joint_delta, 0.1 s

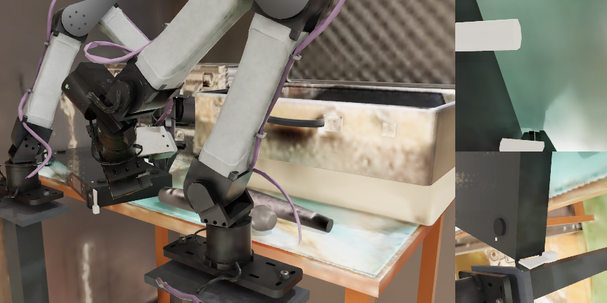R joints 100 66 25 -6 37 107, 50 15 105, 50 64 -59, -13 -62 -78, 90. L joints -20 114 70 -57 17 -83, 264 126 18, -27 -22 -94, 88 -44 -15, 0. Camera -444 -614 309, 77 59 -22, 61 -79 0

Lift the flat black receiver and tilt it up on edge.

R500510497517502499500 L499481487498486505500
